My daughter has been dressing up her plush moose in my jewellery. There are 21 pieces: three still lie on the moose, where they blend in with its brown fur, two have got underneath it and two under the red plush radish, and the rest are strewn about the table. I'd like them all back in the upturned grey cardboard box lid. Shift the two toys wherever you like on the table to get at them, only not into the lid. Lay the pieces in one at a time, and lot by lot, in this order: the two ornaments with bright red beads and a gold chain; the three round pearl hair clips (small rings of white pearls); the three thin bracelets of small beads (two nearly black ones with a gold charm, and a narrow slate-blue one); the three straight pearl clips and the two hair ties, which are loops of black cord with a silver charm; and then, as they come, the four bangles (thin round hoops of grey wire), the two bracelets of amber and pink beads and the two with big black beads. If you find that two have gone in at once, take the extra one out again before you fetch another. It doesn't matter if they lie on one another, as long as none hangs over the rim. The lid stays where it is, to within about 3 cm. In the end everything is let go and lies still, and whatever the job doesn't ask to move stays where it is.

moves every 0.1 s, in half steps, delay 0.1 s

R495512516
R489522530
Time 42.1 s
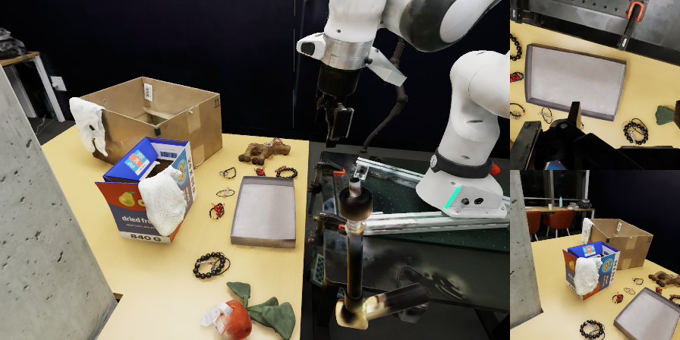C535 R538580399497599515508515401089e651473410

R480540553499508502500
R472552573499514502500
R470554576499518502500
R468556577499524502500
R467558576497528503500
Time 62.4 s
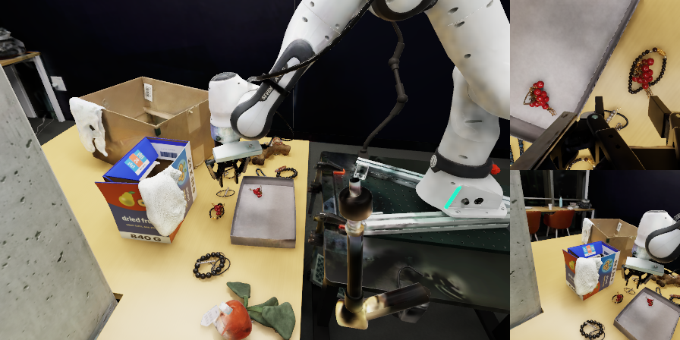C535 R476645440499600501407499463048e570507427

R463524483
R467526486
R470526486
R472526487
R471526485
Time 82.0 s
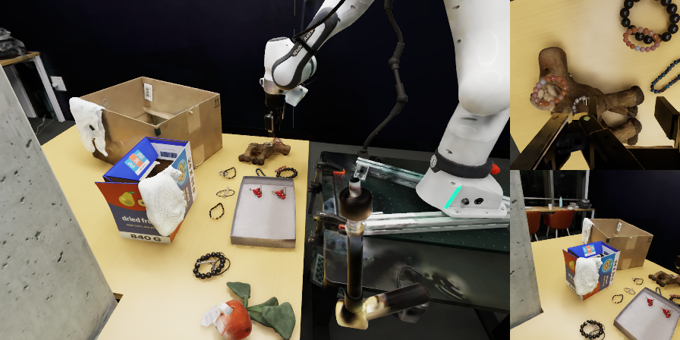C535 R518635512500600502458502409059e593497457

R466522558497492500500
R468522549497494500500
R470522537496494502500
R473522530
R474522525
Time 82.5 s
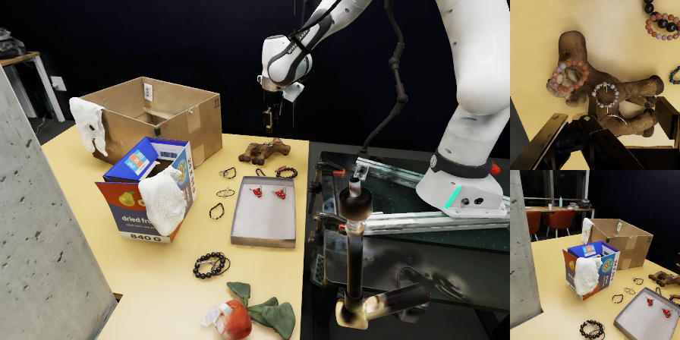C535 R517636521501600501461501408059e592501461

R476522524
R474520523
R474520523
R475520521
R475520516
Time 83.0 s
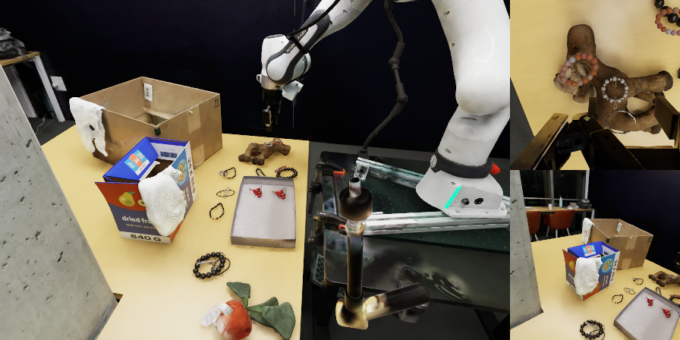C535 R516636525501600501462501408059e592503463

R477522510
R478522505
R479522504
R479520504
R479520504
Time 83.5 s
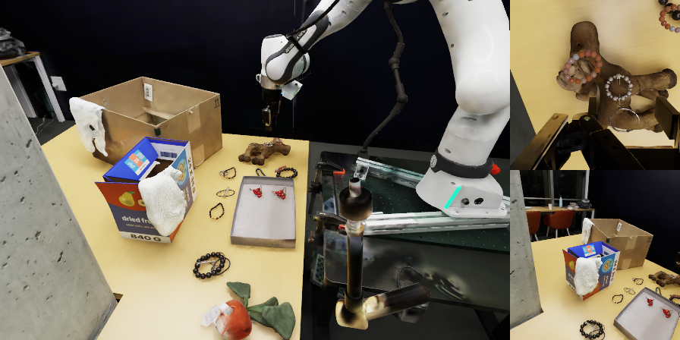C535 R516636526501600501462501408059e591504463

R480518502
R486514501
R492508501
hold
R500496500
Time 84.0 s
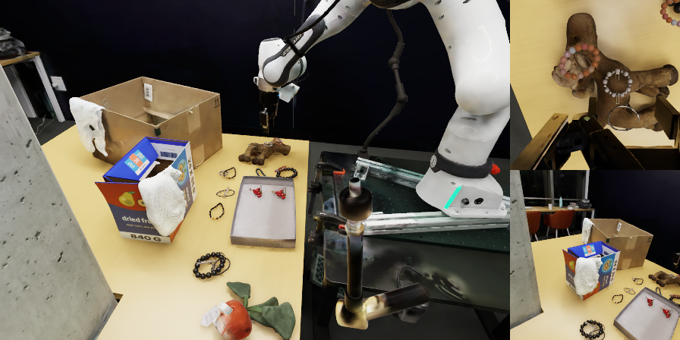C535 R513639527500600500462500407059e590507465

R503494497
R503494497
R502496494
R504496495
R504496495
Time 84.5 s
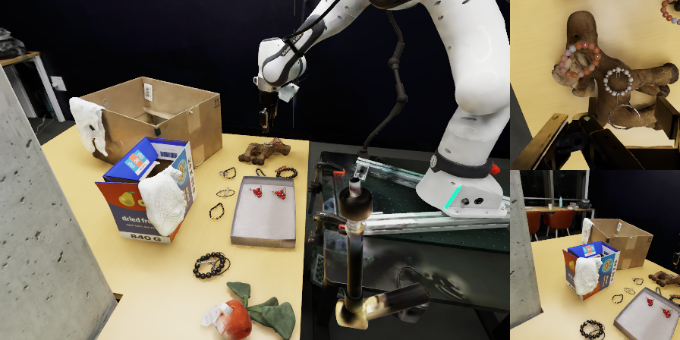C535 R513639527500600500462500407059e590507465

R504496495
R505496497
R505496497
R505496497
R505496497
R505498497
R504498498
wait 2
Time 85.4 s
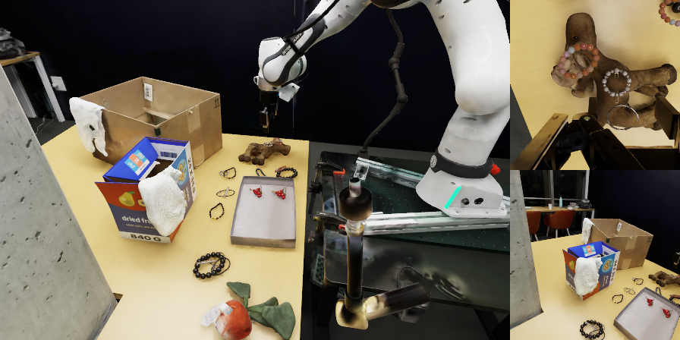C535 R513638526500600500462500407059e590507465

hold
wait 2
R495520503501486498500
R493540505501472498500
R491562505500462500500
R489576507502458501500
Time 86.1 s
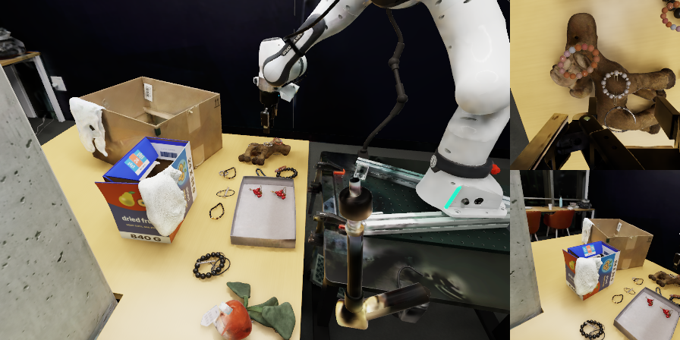C535 R514639526500600499469499405059e590507465

R486568511503466503500
R482564516506478502500
R479556519506488502500
R478546521506494502500
R478544521505496504500
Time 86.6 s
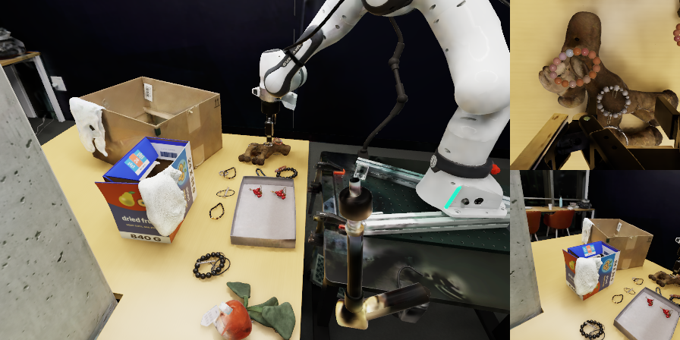C535 R515649524501600498484498401059e589511468

R478540521506496502500
R478536521506498502500
R478534521506498502500
R478534521506498502500
R481534521506498502500
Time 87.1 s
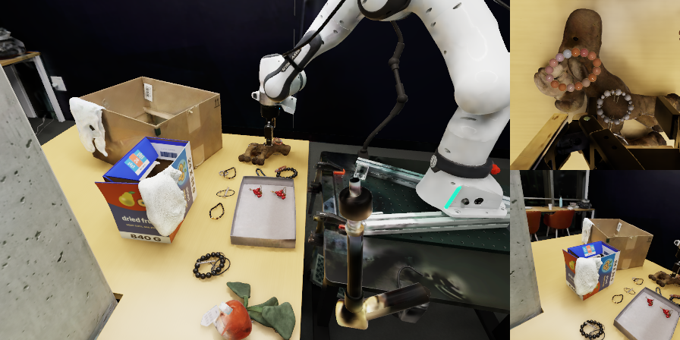C535 R515653524501600497484498401059e588514469

R482532519506498502500
R482530519506498502500
R485528519506498502500
R485524519506498502500
R485524519506498502500
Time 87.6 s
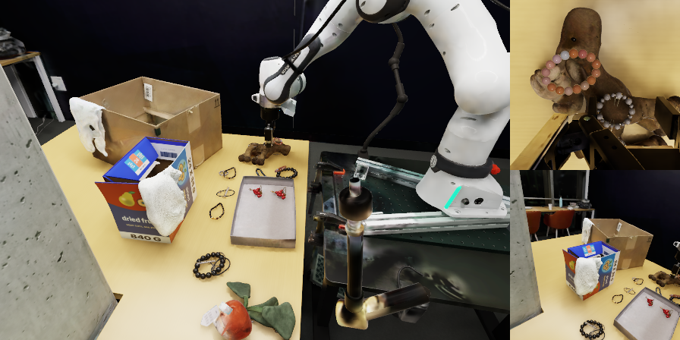C535 R515655524501600497484497401059e587515469

R485522519506498502500
R484520520506498502500
R484518520506498502500
R484518520506498502500
R486518517
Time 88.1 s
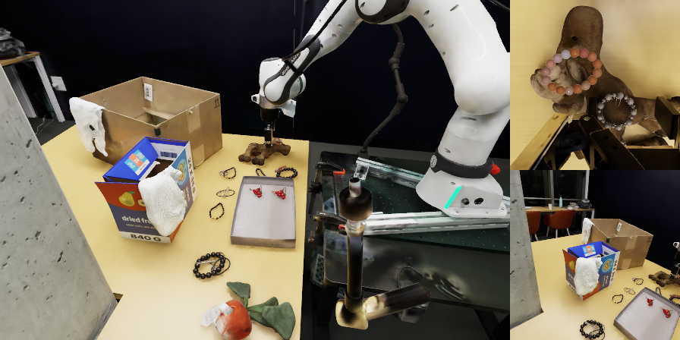C535 R514656524501600498485498401059e587516470

R488514511
R493508505
R494502501
R497496497
R500494497
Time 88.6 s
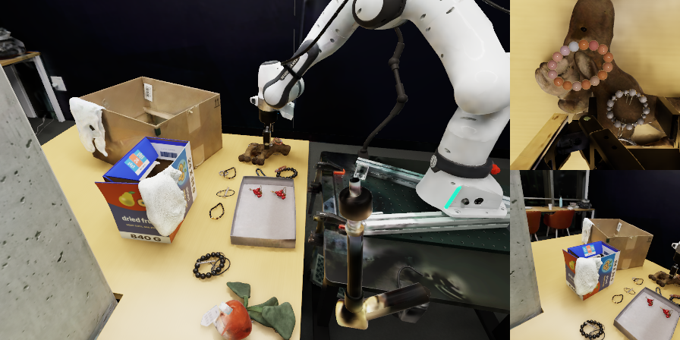C535 R513658527500600500486500401059e586519471

R503494497
R505496497
R505496497
R505496497
R504496495
R504496495
R505496497
R505496497
R505496497
R505496497
R505496497
R505496497
R504498498
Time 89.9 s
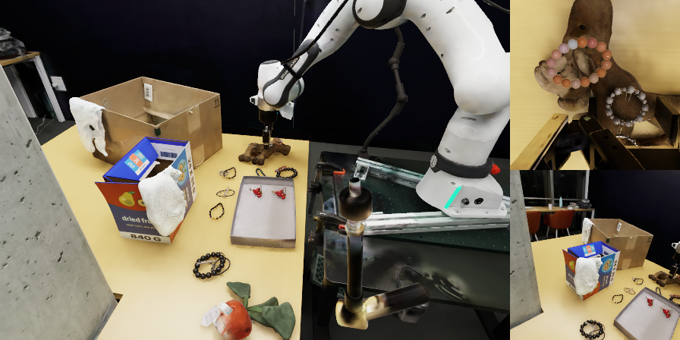C535 R512658526500600500485500401059e586519471

hold
hold
hold
hold
hold
R500500500500500500460
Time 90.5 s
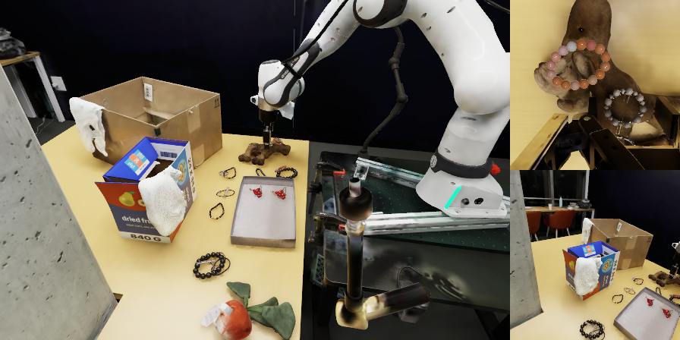C535 R513658526500600500485500401059e586519471

R500500500500500500460
R500500500500500500460
R500500500500500500460
R500502500500500500462
R500502500500500500463
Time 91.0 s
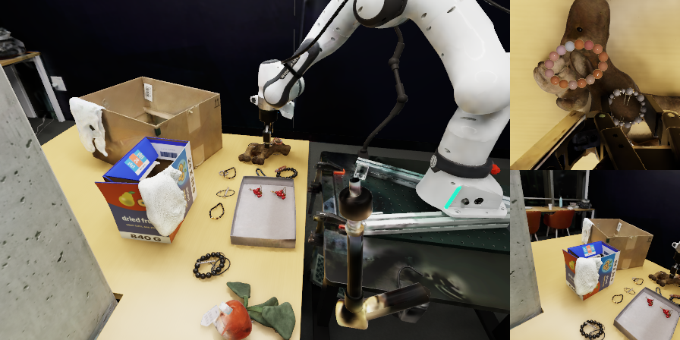C535 R513657526500600500485500401037e586518471

R500502500500500500463
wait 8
R500482500
R500462500
R496440473
R494424444500502500490
R491436413500508500490
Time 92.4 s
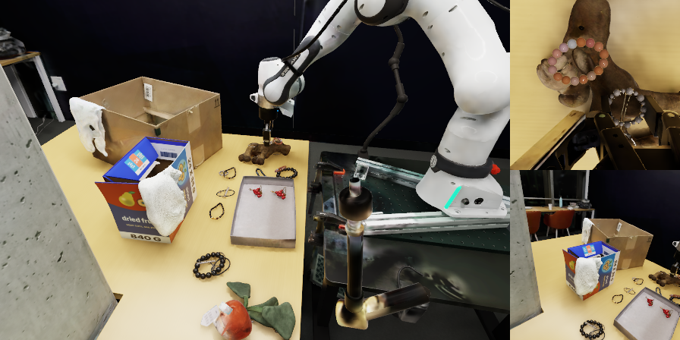C535 R512654526500600500485500401037e587516469

R491456393500514497490
R492474386500518497490
R496486412500516500490
R494492421502518501490
R495492424502520504490
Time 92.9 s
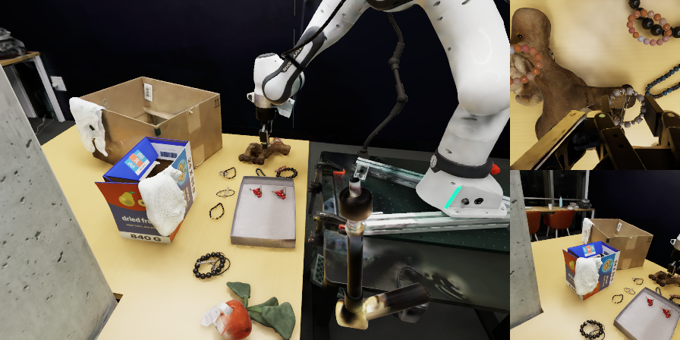C535 R510648508502600499478499402037e586508462

R491492416502522504490
R490490430502516504490
R488488426502518504490
R486486422503520505490
R484488412503522505490
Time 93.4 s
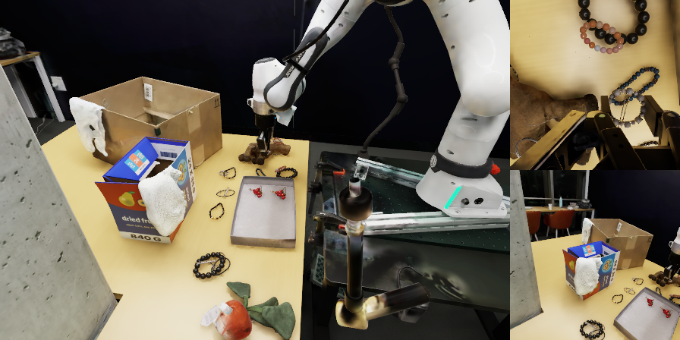C535 R509649494502600499468500405037e585504456

R487488427502518504490
R486488425502518504490
R486486422501520506490
R485488413501524506490
R485488429501518506490
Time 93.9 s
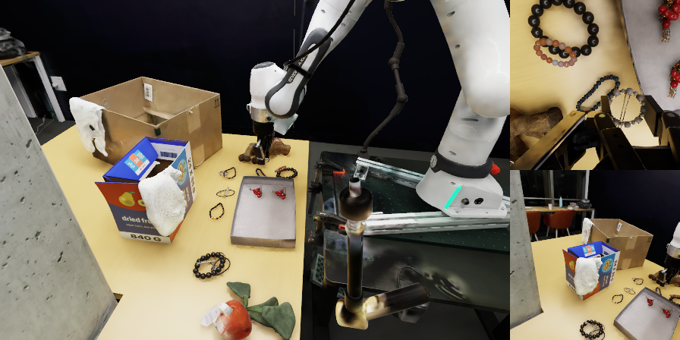C535 R507649479502600499458501409037e583501449

R485488426502518504490
R485488423502520504490
R482488414501524506490
R484490428501518506490
R483490425501518506490
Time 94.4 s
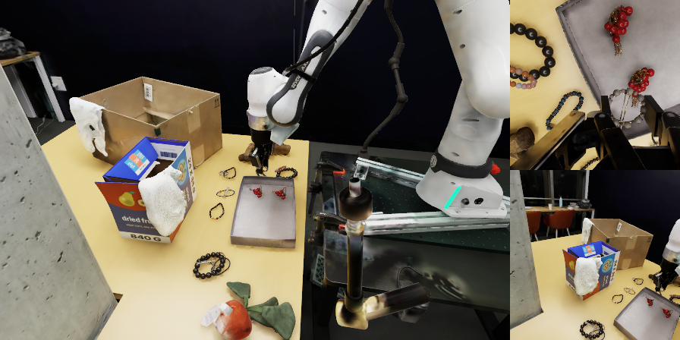C535 R506649466503600500449501414037e581499443

R485490423501520506490
R482490414501522506490
R484488431501518506490
R484508433502520504490
R483528438502522504490
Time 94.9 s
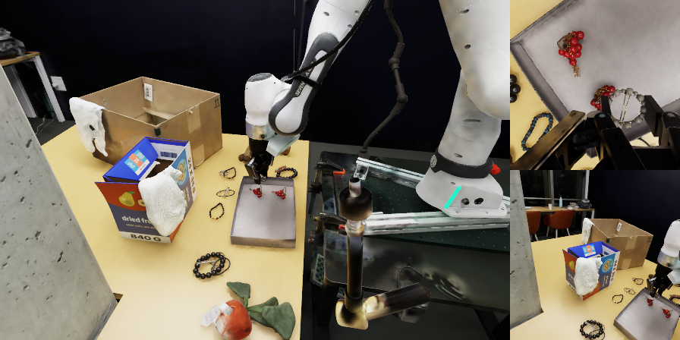C535 R504649450502600500440501420037e579498435

R484540443501522506490
R484562459499516504490
R485572477499510504490
R484576495499506504490
R479562504501504506490
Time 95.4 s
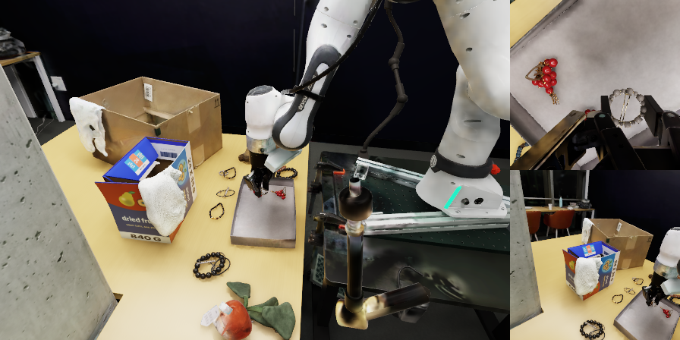C535 R505656441502600500434502425037e576501431

R473554504501504506490
R470544502501504506490
R470540499
R471534497
R471532497
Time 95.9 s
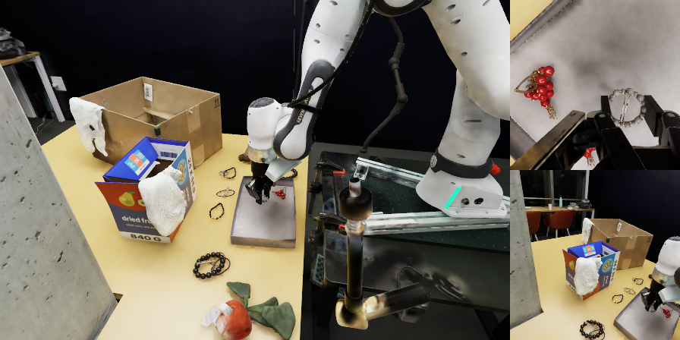C535 R505664442502600500433501426037e572506432

R471530497
R473530499
R473528499
R474528500
R474522500502502504515
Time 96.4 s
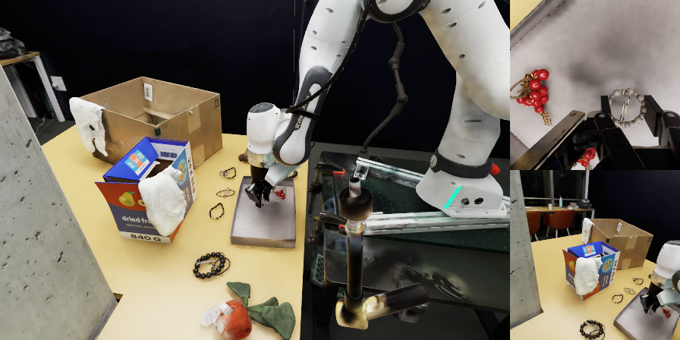C535 R505667442502600500433501426037e570509432

R474516500502502504515
R473512499502502504515
R474510497501502506509
R476510498
R477510500
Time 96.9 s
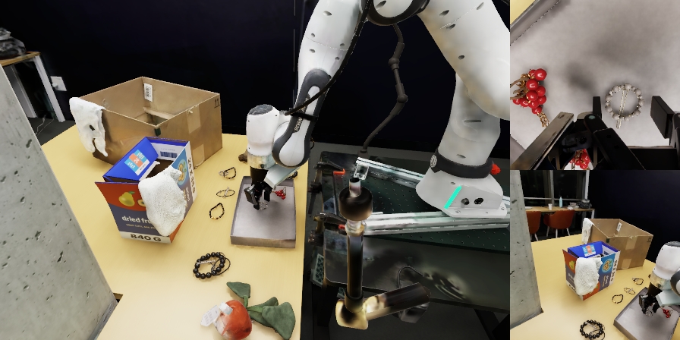C535 R505668442502600500433501426052e569510432

R481510498
R486508499
R493506499
hold
hold
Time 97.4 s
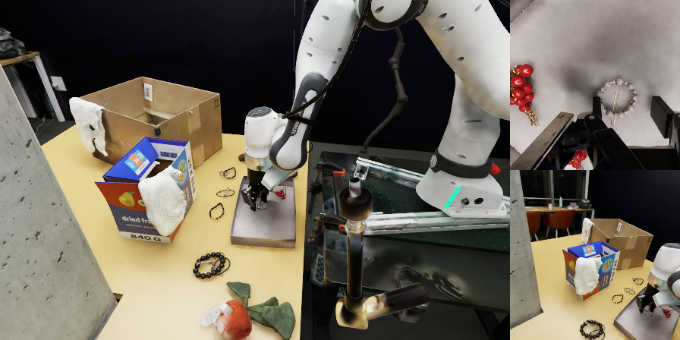C535 R502670441500600500432500427052e568512431

hold
hold
hold
hold
hold
hold
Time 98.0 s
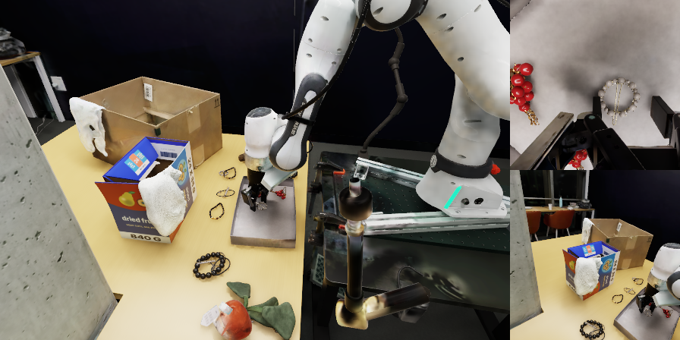C535 R502670442500600500432500427052e567512431

hold
hold
hold
hold
hold
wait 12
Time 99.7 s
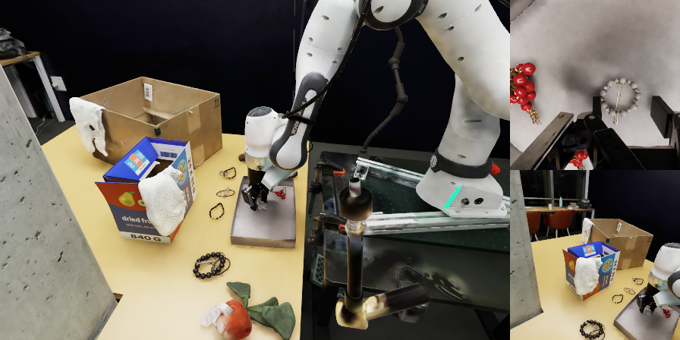C535 R502670442500600500432500427052e568511431

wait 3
R496480505
R495460509500502500500
R486430530498516499500
R481408549500530497500
R474416567498538496476
R469436580501542496476
R466460580501542496480
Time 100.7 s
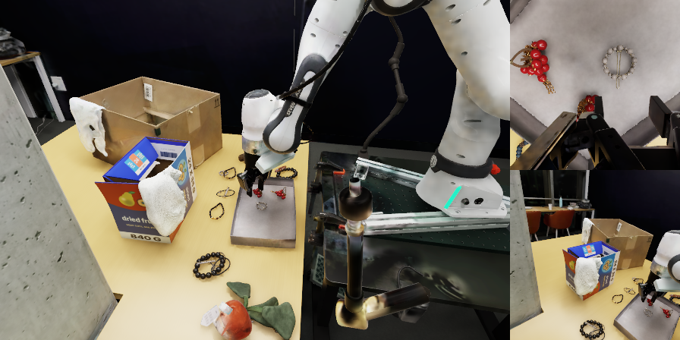C535 R498658449499600499424499435044e572506433

R461486584501542496489
R455502584501542496500
R451510586501540496500
R446518590501540496500
R443524593501540496500
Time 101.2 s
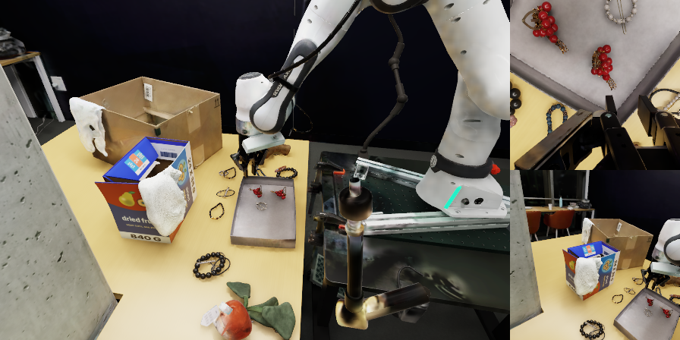C535 R493651464499600499411499455028e573505436

R443526590501540496500
R441528592503540497500
R440530593503540497500
R444530586503538497500
R446544580501528496500
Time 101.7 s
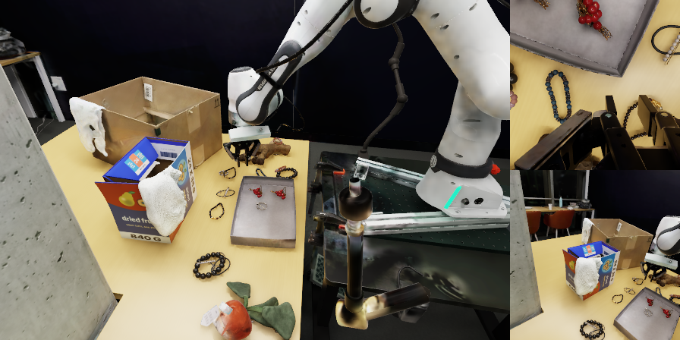C535 R486652480499600499403499476028e570513441

R449558572501520496500
R459554551501512496500
R468566533503508497500
R476570520503506497500
R480558509503506497500
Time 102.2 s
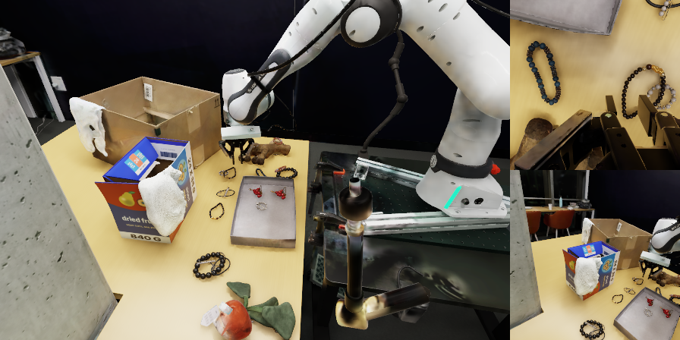C535 R481657490499600499401499484028e567522446

R481556508
R482552509
R484542507
R485542509
R485540509
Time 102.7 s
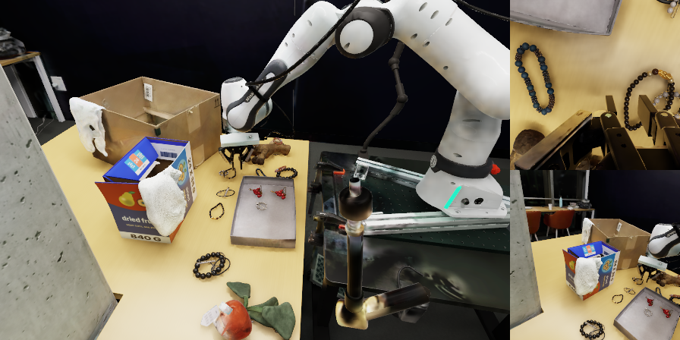C535 R481664490500600499401500485028e565528446

R485536509
R485536509
R485536509
R485536509
R487534507
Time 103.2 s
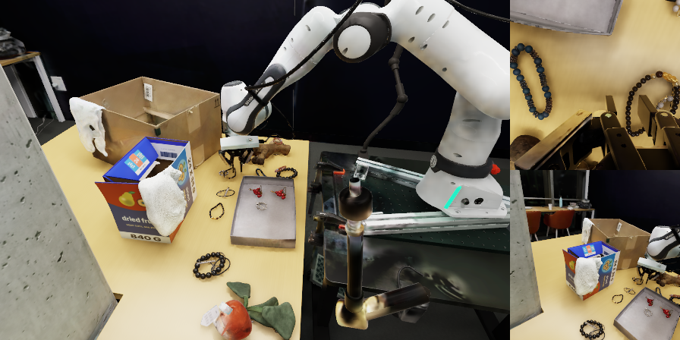C535 R481667491501600499401500485028e564531447

R487532507
R485530506
R484528507
R484528507
R485526506
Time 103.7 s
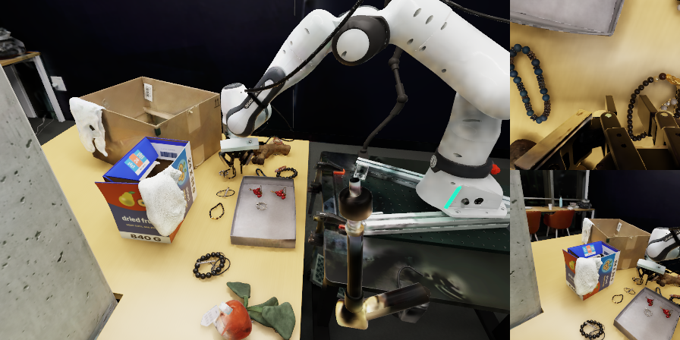C535 R481668491501600499401501485028e564532447

R487526507
R487524507
R487524507
R487522507
R485522506
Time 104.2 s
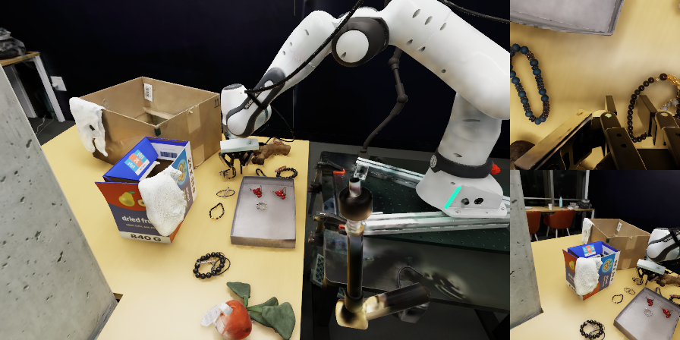C535 R481669491501600499401501485028e564533447

R488520506
R491516505
R495508503
R500500500500500500500
hold
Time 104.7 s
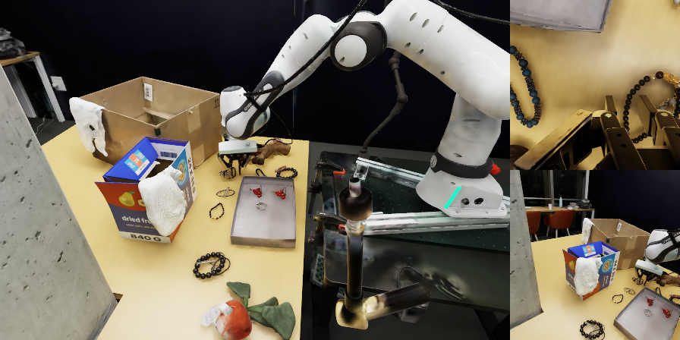C535 R479671491500600499401500487028e563535447

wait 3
R504502498
hold
hold
R504502498500500500472
R504502498500500500472
R504502498500500500475
